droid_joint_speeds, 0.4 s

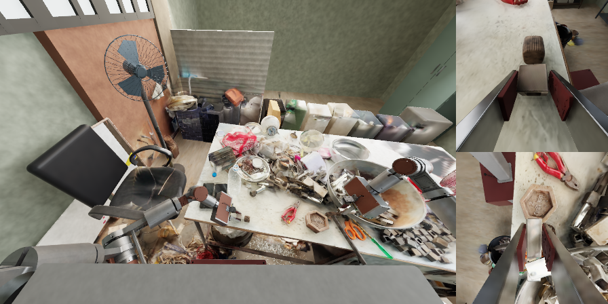R joints 132 -30 -121 -83 82 104 -73, 367 -540 178, -10 26 -96, 99 -6 -12, 16. L joints -107 -95 142 -67 -56 55 68, 397 -53 19, -13 -75 -65, -98 18 0, 35. Torso joints 224. Base. Camera 62 0 863, 71 0 -70, 1 -100 0

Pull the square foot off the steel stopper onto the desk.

[0.21, 0.17, -0.11, 0.82, -0.03, 0.18, -0.84, 1.00, -0.01, 0.03, 0.06, -0.03, -0.05, -0.04, -0.04, 0.41, 0.000, 0.000, 0.000, -0.006]
